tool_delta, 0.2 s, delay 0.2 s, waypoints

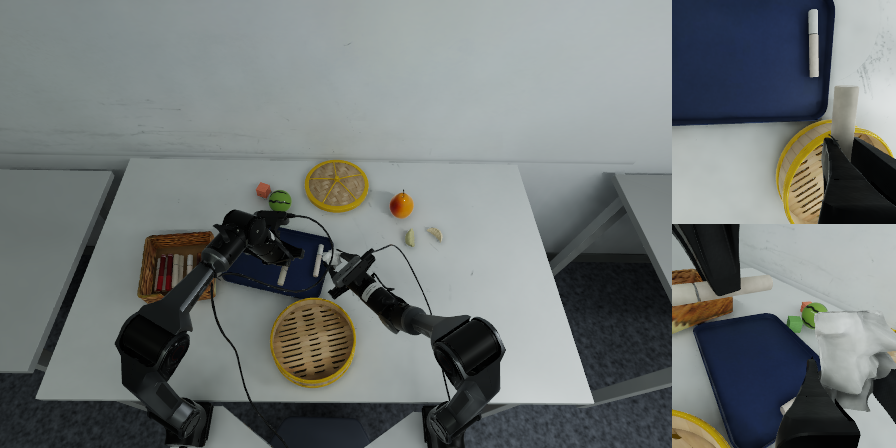R 8 888 462, -64 24 73, 72 -16 68, 43. L -113 854 441, 27 95 15, 95 -23 -20, 14. Camera 1045, 1 84 54, 100 -2 0

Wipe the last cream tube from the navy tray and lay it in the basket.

R504462534512502496496 L482495461492501495486
